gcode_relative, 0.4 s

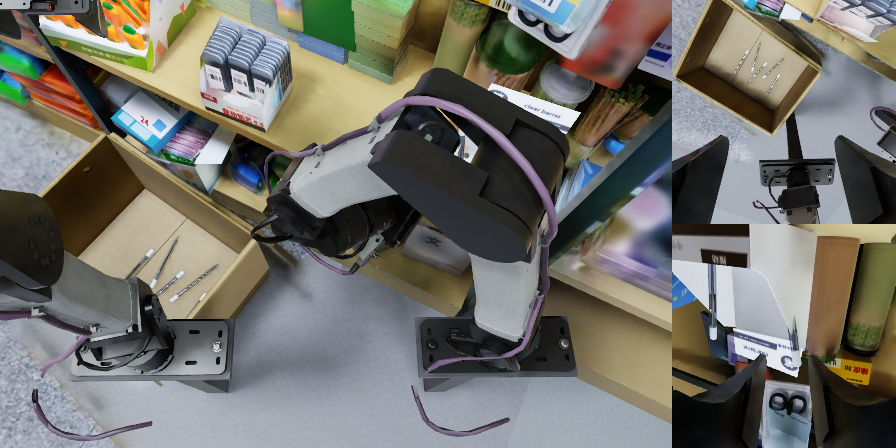R 224 -149 544, 55 -71 -44, 78 63 -5, 34. L 278 271 755, 46 -2 -89, -1 -100 2, 87. Camera -116 -5 1154, 39 -2 -92, -1 -100 1

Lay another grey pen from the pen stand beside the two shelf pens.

T1 G91 G1 X16.5 Y-10.8 Z-12.4 A-2.3 B4.7 C-0.6 S35.4
